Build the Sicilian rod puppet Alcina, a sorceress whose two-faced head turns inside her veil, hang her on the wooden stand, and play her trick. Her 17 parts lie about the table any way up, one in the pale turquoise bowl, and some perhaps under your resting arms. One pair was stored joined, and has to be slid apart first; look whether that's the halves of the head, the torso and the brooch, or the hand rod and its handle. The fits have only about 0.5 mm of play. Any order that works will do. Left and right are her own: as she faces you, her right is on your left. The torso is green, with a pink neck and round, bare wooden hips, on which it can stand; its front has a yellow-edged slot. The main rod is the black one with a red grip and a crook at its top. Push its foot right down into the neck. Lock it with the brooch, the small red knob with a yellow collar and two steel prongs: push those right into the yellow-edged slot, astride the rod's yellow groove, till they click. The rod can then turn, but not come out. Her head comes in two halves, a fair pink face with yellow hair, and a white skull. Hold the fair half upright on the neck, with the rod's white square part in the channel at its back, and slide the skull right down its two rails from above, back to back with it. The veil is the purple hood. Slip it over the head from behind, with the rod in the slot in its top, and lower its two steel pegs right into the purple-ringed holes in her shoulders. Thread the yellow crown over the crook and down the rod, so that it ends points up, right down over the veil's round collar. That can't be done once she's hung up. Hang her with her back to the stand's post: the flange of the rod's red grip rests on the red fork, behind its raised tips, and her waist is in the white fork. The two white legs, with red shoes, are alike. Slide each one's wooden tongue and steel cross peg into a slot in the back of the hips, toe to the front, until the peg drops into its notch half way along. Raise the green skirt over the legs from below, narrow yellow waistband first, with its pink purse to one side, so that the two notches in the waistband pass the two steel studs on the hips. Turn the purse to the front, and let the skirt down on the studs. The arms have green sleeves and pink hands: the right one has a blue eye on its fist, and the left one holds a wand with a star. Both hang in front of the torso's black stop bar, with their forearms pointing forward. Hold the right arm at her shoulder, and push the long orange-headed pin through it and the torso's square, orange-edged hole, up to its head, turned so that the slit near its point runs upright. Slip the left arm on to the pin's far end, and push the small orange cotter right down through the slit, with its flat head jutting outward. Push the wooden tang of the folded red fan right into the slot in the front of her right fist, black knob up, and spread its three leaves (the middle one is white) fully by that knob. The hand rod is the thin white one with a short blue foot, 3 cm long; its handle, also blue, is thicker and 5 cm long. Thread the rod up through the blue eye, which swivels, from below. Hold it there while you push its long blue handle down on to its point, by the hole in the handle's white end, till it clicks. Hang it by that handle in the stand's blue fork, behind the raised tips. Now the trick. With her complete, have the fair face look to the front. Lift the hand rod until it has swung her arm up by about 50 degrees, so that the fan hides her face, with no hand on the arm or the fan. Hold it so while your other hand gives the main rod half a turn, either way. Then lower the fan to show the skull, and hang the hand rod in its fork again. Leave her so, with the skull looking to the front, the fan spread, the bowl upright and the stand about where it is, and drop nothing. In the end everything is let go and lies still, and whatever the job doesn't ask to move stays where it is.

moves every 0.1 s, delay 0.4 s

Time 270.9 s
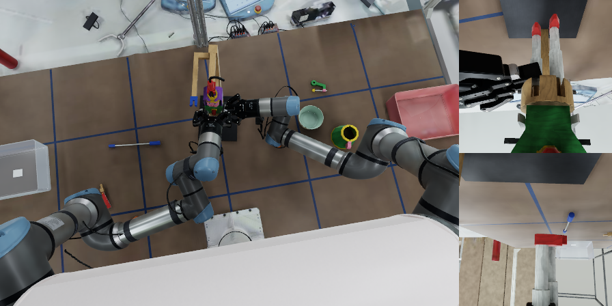C579 R482782347404526502498500400017 L479755344504550586400500504069

R500501495
R500501495
R500501495
R500501495
R500501496
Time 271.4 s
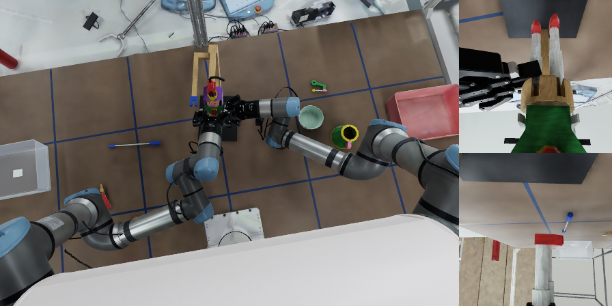C579 R482782346404526502498500400017 L479755344504550586400500504069

R500501496
R500501496
R500501496
R500501496
R500501496
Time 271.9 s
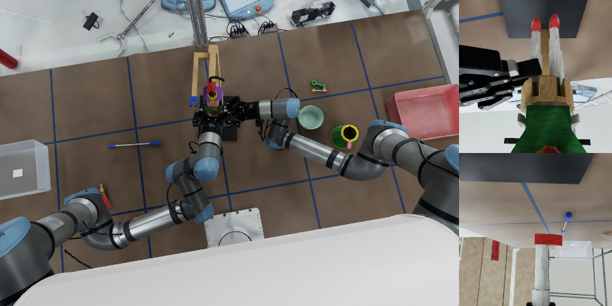C579 R482782345404526502498500400017 L479755344504550586400500504069

R500501497
R500501497
R500501498
R499501498
R499501498
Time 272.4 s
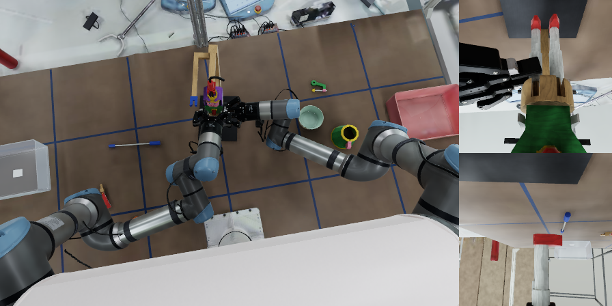C579 R482782344404526502498500400017 L479755344504550586400500504069

R499501498
R499501498
R499501498
R500501498
R500501498
R500501498
R500501498
R500501498500500500514
R500501498500500500514
R500501498500500500514
R500501498500500500514
R500501499500500500511
hold
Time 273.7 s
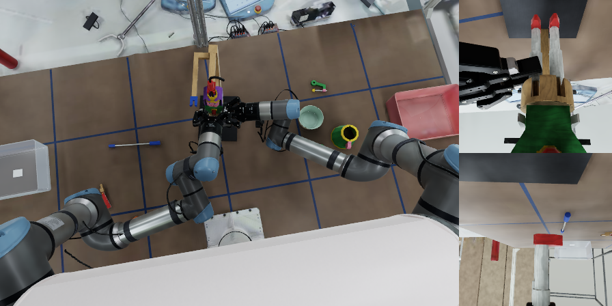C579 R482782344404526503497500400017 L479755344504550586400500504069

hold
hold
hold
hold
hold
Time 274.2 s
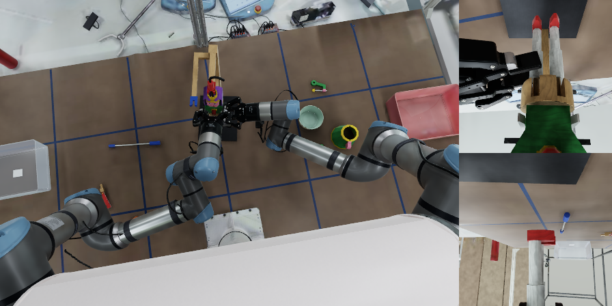C579 R482782343404526502497500400031 L479755344504550586400500504069

hold
R508497501
R516495502
R530491501
R541487502
R535488502
R526491501
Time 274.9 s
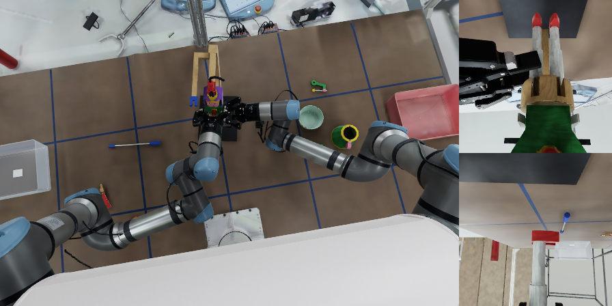C579 R482782343404526503497500400031 L479755344504550586400500504069

R515493501
R508495501
R504496501
R502497501
hold
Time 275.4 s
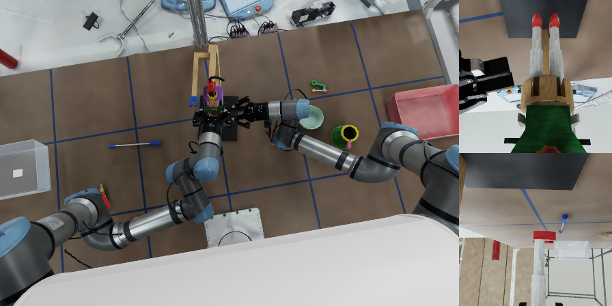C579 R492780343404527502497500400031 L479755344504550586400500504069

hold
hold
hold
hold
hold
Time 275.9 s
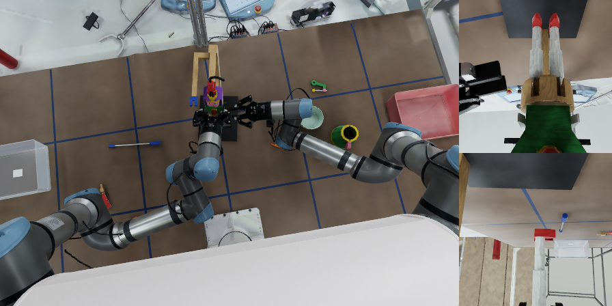C579 R493779343404526503497500400031 L479755344504550586400500504069

hold
hold
hold
R500502500
R500502500
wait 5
L500501499500500501514
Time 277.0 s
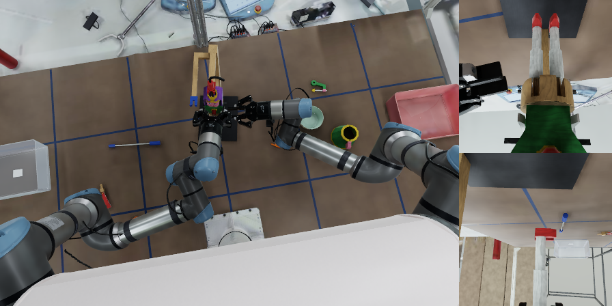C579 R493779344404526503497500400031 L479755344504550586400500504069

L500501499500500501513
L500501499500500501513
L500501499500500500513
L501501499499500500513
hold
hold
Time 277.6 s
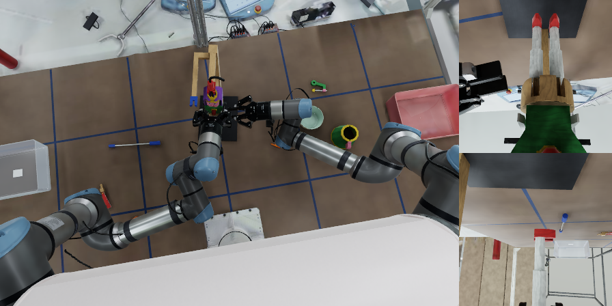C579 R493779343404526503497500400031 L479755344503550586400500504069

hold
hold
L501498500
hold
hold
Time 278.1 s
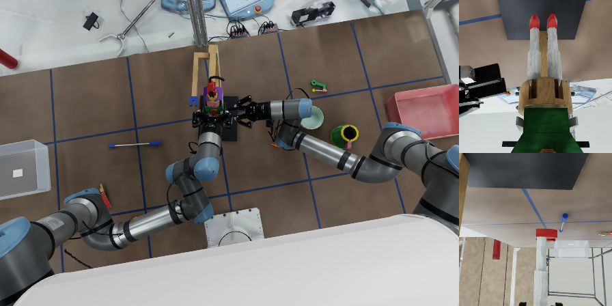C579 R493779343404526503497500400031 L479756344503551586400500504082

L499495494
L499491488
L498484475
L497480465
L497484469
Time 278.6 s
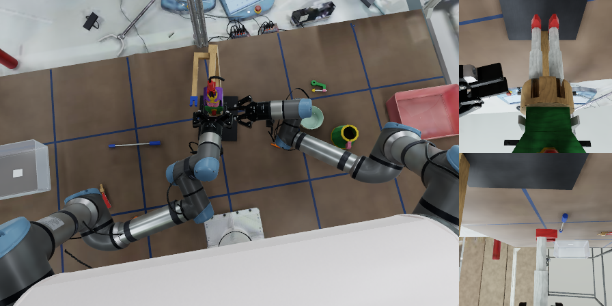C579 R493779343404526503497500400031 L480756344503551586400500504082

L497489477
L498495487
L498498493
L498500497
L498501499
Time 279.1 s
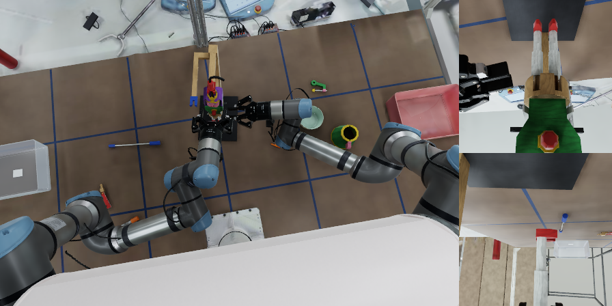C579 R493779343404526503497500400031 L479751337504551586400501504082

L499502500
hold
hold
hold
hold
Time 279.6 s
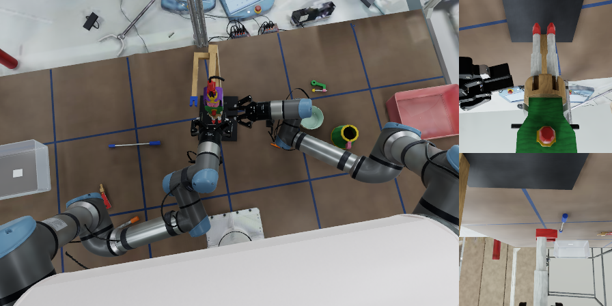C579 R493779343404526503497500400031 L479749334503551586400500504082

R511502491502498498500
R522504482504497496500
R542507467507494491500
R557510455510491488500
R571511444514489484500
R580511438516487482500
R586510435519485479500
R589509434520484478500
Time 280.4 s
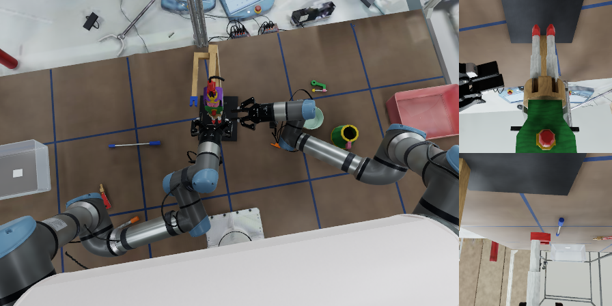C579 R498779340404529501500503400031 L479750334503551586400500504082

R592508435521482476500
R593508436522482475500
R595507438523481474500
R597507440523480473500
R599507444524479472500
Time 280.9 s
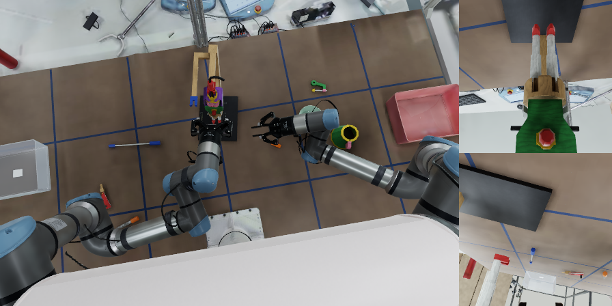C579 R522783322412548496515519403031 L479750334503551586400500504082

R600507446525479471500
R602507451526478470500
R604507454527477469500
R606508462529476468500
R609509468530476467500
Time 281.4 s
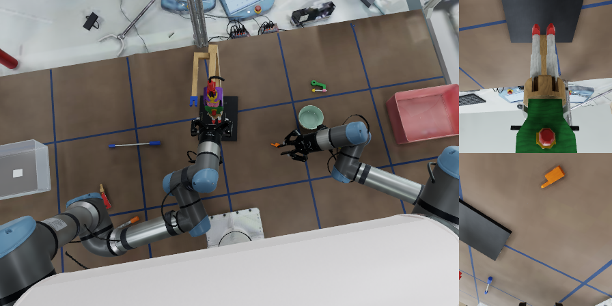C579 R550785304430571494540534415031 L479750334503551586400500504082

R611510479531475465500
R612511488531474464500
R611513501532473463500
R610515511533473463500
R604522525534472462500
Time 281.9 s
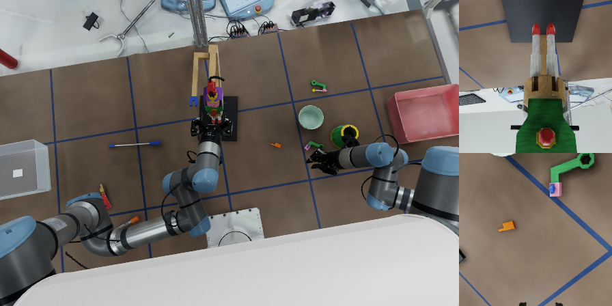C579 R578788291453588503566538435031 L479750334503551586400500504082

R597528536534471462500
R574534543529475468500
R555541546523480474500
R534533536515486483500
R518524524509492490500
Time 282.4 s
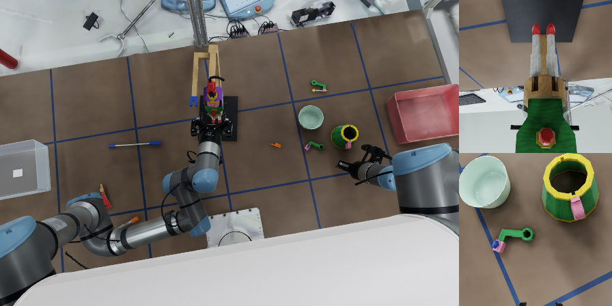C579 R615794290488595529593521470031 L479750334503551586400500504082

R510514514505496494500
R506508507503498497500
R504505504
R503503502
R502502501
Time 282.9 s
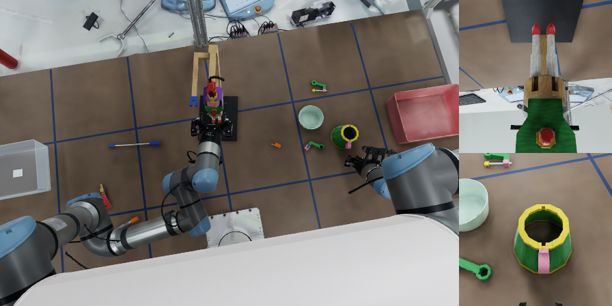C579 R631803302503588548600501491031 L479750334503551586400500504082

hold
hold
hold
hold
hold
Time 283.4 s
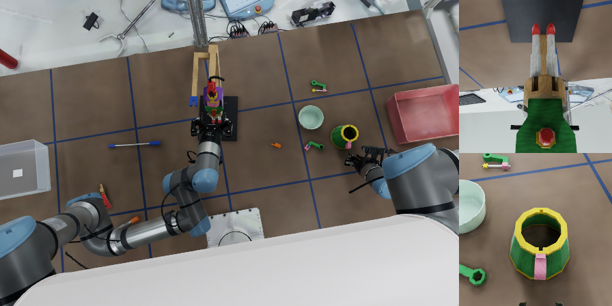C579 R632805303504586550600499492031 L479750334503551586400500504082

R500504503
R500508508
R501513512
R501516515
R501517516
R501514513
R501513512
R501513512
R501513512
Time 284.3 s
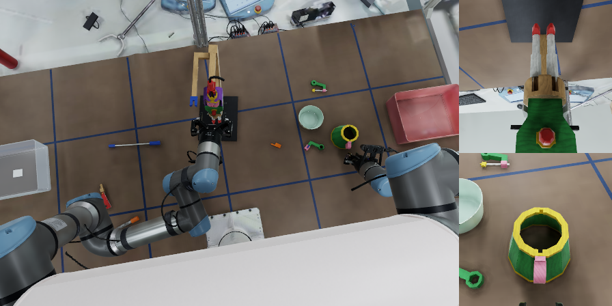C579 R632808305504586550600499493031 L479750334503551586400500504082

R500512512
R500512511
R500511510
R500508508
R500508507
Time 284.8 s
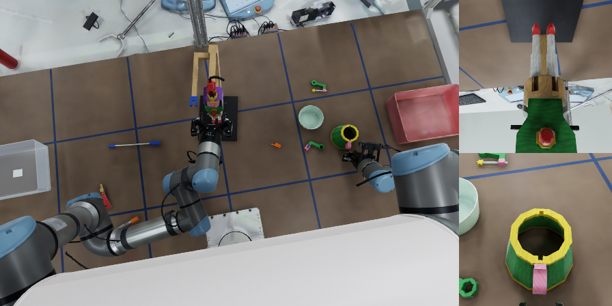C579 R632812309504586550600499493031 L479750334503551586400500504082

R500507506
R500507506
R500507506
R500507505
R500507505
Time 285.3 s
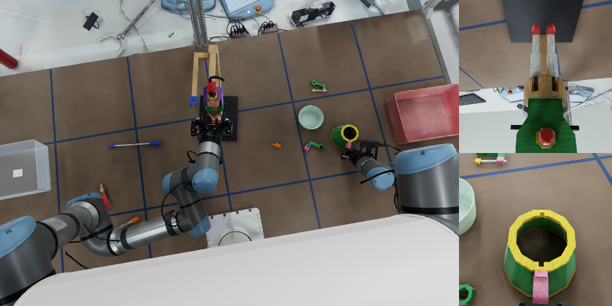C579 R632815312504586550600499493031 L479750334503551586400500504082

R500506504
R500505504
R500505504
R500504503
R500504503
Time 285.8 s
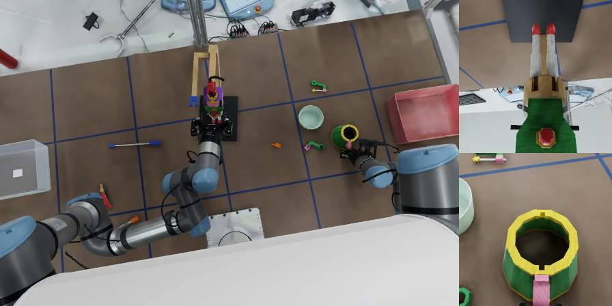C579 R632817313504586550600499493031 L479750334503551586400500504082

R501504503
R500504503
R500504503
R500503503
R500503503
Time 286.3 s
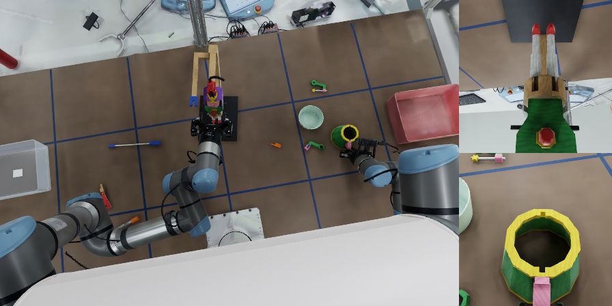C579 R632818314504586550600499493031 L479750334503551586400500504082

R500503503
R500503503
R500503502
R500503502
R500503502
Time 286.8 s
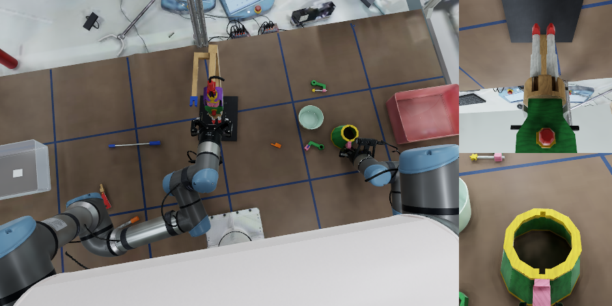C579 R633820315504586550600499493031 L479750334503551586400500504082

R500502502
hold
hold
R500500501500500500469
R500500500500500500469
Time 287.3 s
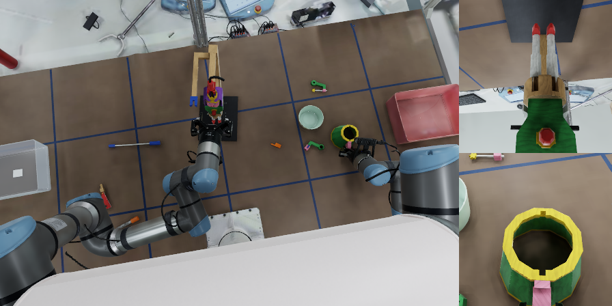C579 R633821315504586550600499493031 L479750334503551586400500504082

R500500500500500500469
hold
R500500500500500500481
R500500500500500500483
R500500500500500500483
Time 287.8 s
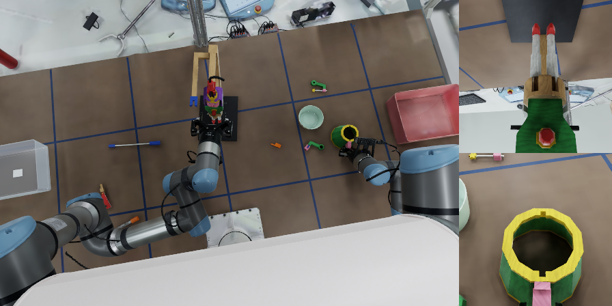C579 R633821315504586550600499492025 L479750334503551586400500504082

R500500500500500500483
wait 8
R500486500500499500490 L487500498
R499472500500498500490 L473500496
R481458495500487500490 L450499492
R463447490500477500490 L431498489
R438452485500467500490 L414497486
R419459482500461500490 L404497484
R405471483500459500490 L398497483
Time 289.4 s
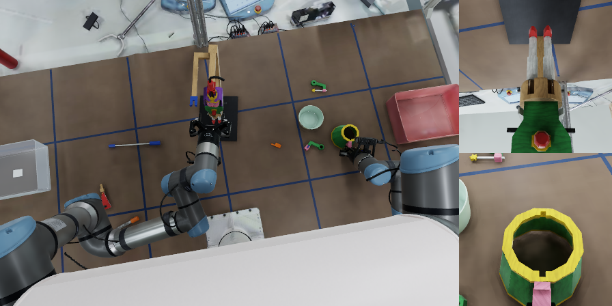C579 R633819315504586550600499493017 L476751334503551586400500504082

R397480485500458500490 L395496483
R391489492500459501490 L400496483
R389493498500459501490 L407496484
R388498508500460501490 L432496488
R390502516500460501490 L455496492
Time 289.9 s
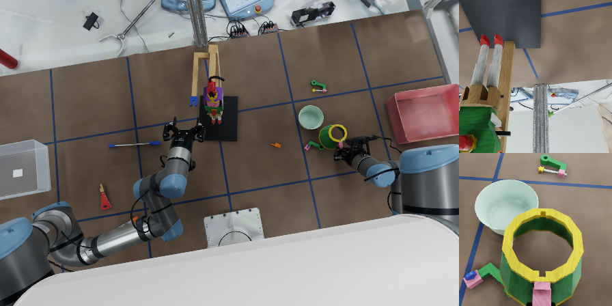C579 R615806312488587548597499526017 L451751330503551586400500504082

R393506526500461500490 L475496496
R395507533500462500490 L488496498
R398508540500463500490 L495497500
R400509546500464500490 L500498501
R403509550500464501490 L503499501
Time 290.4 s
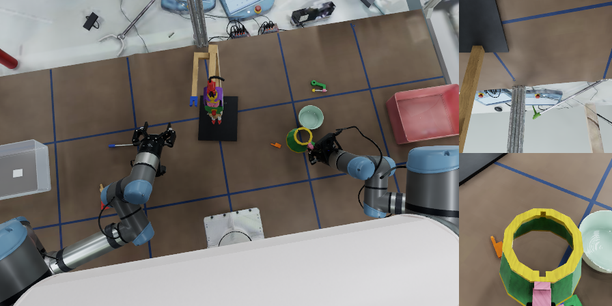C579 R585805311470587540580500560017 L428751326503551586400500504082

R404510554500465501490 L505500501
R405510555500465501490 L505501501
R406509556500466500490 L504501501
R407508550500467500490 L503502500
R409506543500468500490 L502503500
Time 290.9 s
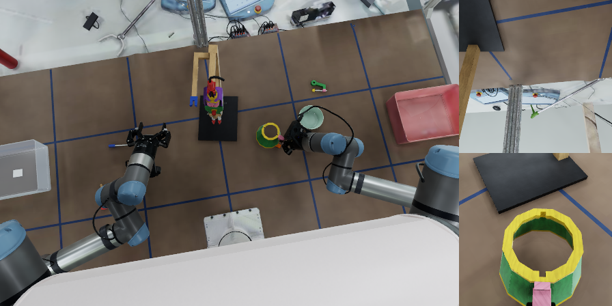C579 R551808323456587524548500588017 L424750325503551586400500504082

R417503531500476500490 L500502500
R425501520500484500490
R437500511500491500490
R447499506500495500490
R454500503
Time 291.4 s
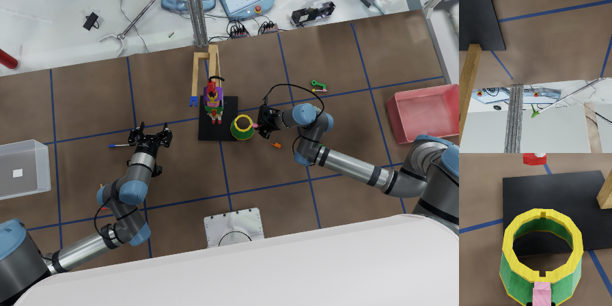C579 R523812339451587507514500599017 L425750325503551586400500504082

R459501500
R466496499
R472491499
R481483499
R488476499
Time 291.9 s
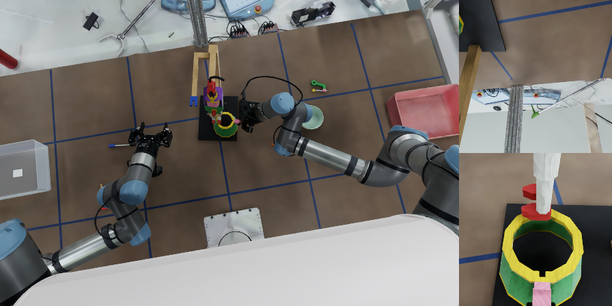C579 R504812343450587501503500600017 L425750325503551586400500504082

R494470499
R496464499
R498457500
R498452500
R499449500
